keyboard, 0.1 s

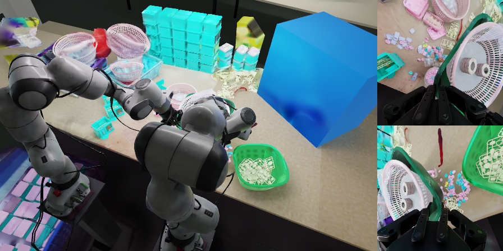R 152 906 722, -20 87 44, 35 48 -80, 30. L -56 916 796, 39 91 14, 86 -41 31, 7. Camera 1117, 0 76 65, 100 0 0

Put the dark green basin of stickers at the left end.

R> x1 L> x6
